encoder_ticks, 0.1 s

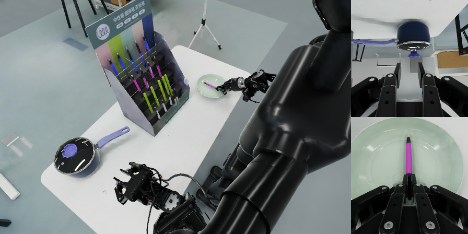R joints -22 0 93 100 10 -33 -7, 327 -324 22, 71 -1 -70, 0 -100 1, 9. L joints -95 77 64 -118 84 38 29, 365 413 209, 87 8 -49, -7 100 4, 30. Camera 103 451 860, 32 -45 -84, -82 -58 0
1801,2052,3109,3182,2162,1673,1966,9,968,2929,2781,705,3001,2475,2377,30

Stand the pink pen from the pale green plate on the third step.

1798,2048,3110,3205,2164,1655,1967,0,968,2929,2781,705,3001,2475,2377,30
